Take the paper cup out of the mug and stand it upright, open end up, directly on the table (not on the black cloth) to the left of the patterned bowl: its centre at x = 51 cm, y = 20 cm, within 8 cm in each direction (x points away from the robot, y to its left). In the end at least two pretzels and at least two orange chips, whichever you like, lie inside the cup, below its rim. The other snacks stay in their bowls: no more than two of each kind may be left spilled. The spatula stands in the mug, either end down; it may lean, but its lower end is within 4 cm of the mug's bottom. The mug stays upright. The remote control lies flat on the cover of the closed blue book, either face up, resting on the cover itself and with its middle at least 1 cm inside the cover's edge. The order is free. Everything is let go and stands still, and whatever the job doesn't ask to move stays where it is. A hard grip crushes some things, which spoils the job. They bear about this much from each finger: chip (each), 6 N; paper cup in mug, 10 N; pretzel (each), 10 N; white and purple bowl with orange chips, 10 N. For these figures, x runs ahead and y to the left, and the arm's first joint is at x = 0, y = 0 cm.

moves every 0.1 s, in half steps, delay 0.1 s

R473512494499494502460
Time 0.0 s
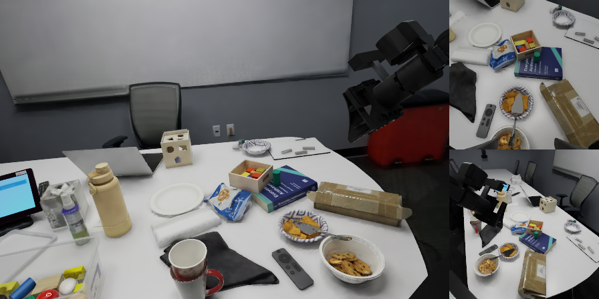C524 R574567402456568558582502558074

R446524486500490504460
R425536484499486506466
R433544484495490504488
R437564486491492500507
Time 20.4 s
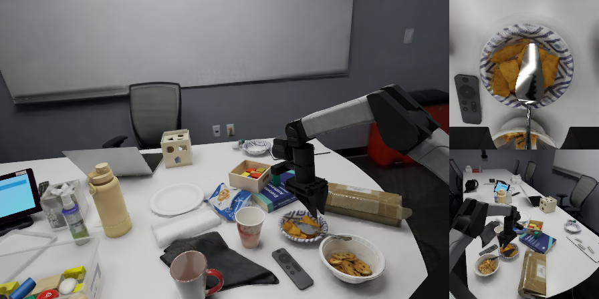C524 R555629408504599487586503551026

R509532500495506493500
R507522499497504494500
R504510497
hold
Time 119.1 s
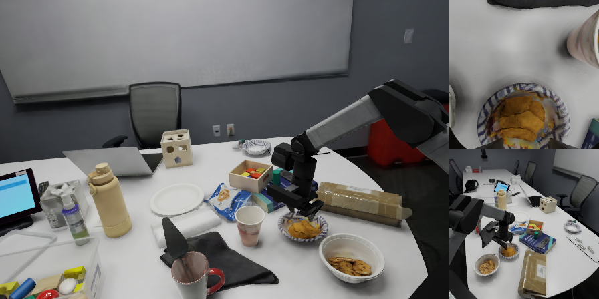C524 R545638420483598492429494570060

R510542478492464477500
R514548478492470477500
R514546483494474478500
R509546487497474480500
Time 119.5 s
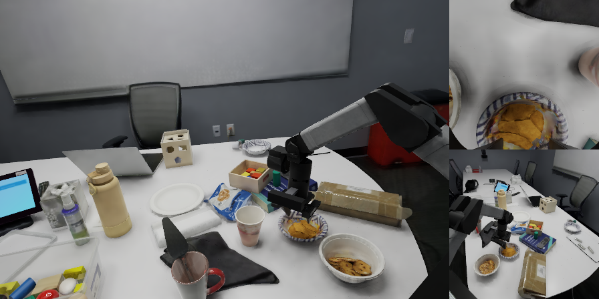C524 R543638418488598487418497557060

R507546488497474480500
R508544489496480482500
R511540492498486483500
R517536494497492485500
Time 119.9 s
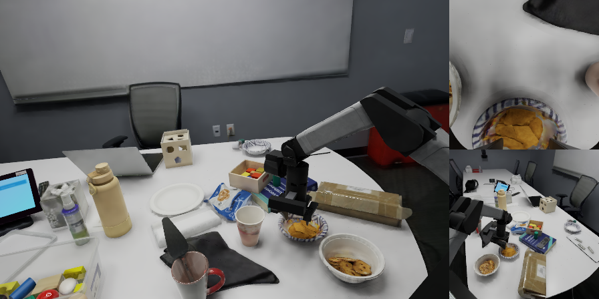C524 R541640417491599486412499548060

R519534494497496485500
R519534494497496485500
R519534494497498485500
R517532494498498487500
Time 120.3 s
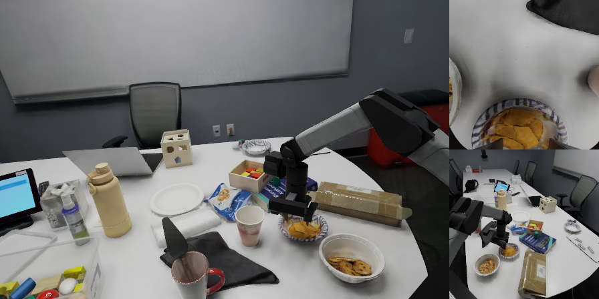C524 R542641417494599486411501546060

R513520493498498492500
R505508498
hold
R496498503
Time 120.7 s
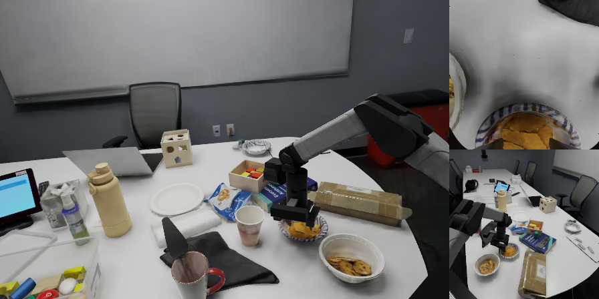C524 R544645416499599484411506545060

R496498503
R496498503
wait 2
R496506498
R492512498
R492518498
R490520497
R492520498
R493520501
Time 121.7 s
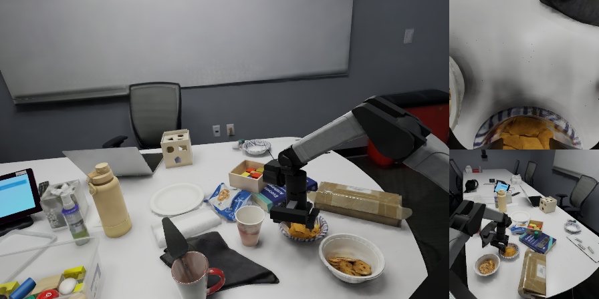C524 R544647415500599483411508544060

R491518504
R491516504
R492512502
R492508502
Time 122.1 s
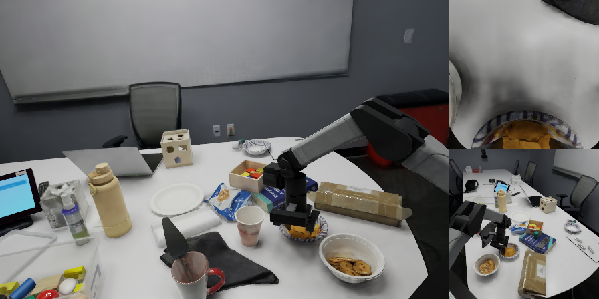C524 R544648415500599483411507544060

R494508503
R494508503
R494508503
R495508502
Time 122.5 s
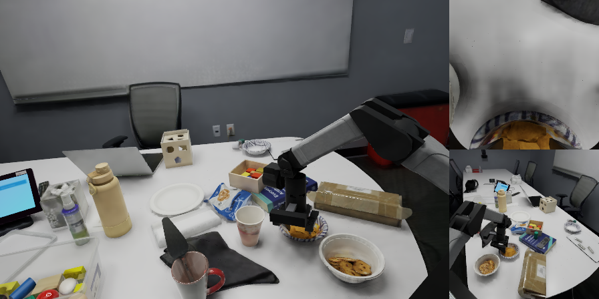C524 R543648415499599484411506544060

R498506499
R501504498
R502502496
R505502496
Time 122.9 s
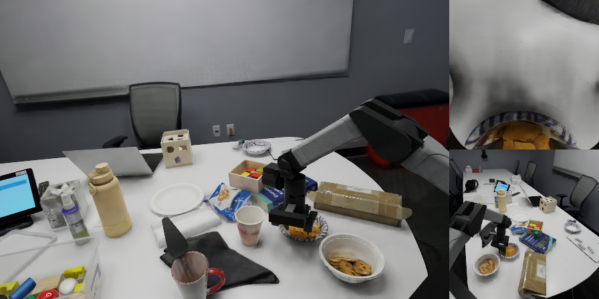C524 R542649416498599485410505544060

R506502494
R505502496
R505502496
R505502496
R505502496
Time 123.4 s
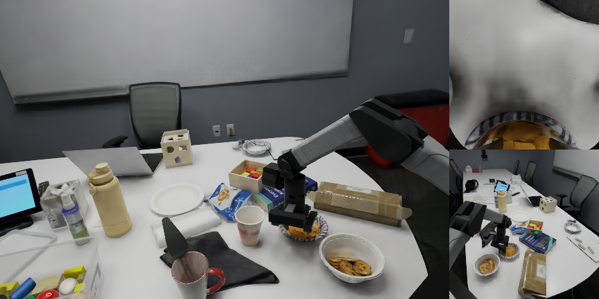C524 R542649416498599485411505545060

R505502496
R504502497
hold
hold
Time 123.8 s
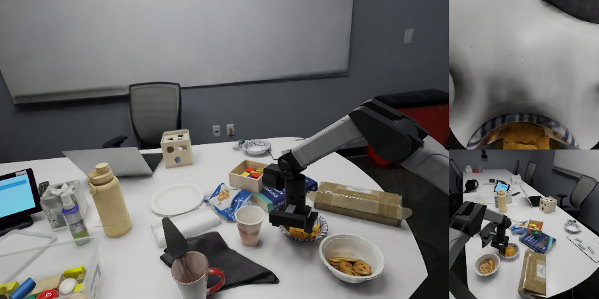C524 R543649415498599485411506545060

hold
R503502499499498497500
R504504497
R504508497
R504508497
R504510497
R504512497
R504512497
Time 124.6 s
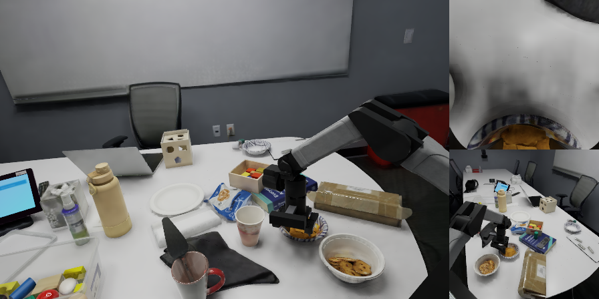C524 R543650415499599484411506545060

R501512498
R499510502
R499508502
R499508502
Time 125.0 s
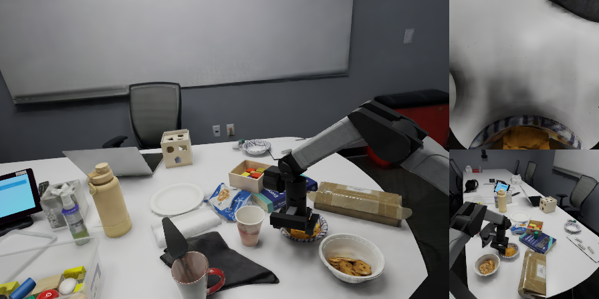C524 R544651414500599484411507545060

R496506503
R496506503
R498506504
R500500500500500500500
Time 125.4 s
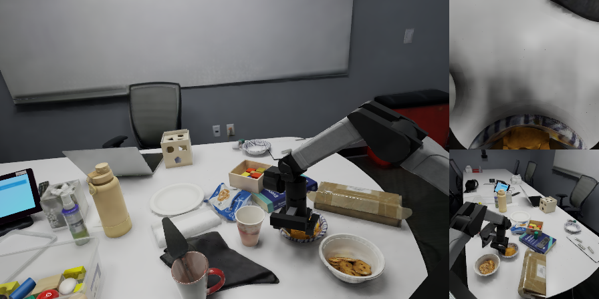C524 R544651414500599484411507545060

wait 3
R500498500
R499494502
R498494504
R497494505502500501500
R497496505
R495498504
R495500504
R495500504
R495502504
R495504504
R495504504
R495504504
R500500500
hold
hold
R500498500
R501496498
R501494498
R501492498
R499488497
R501486498
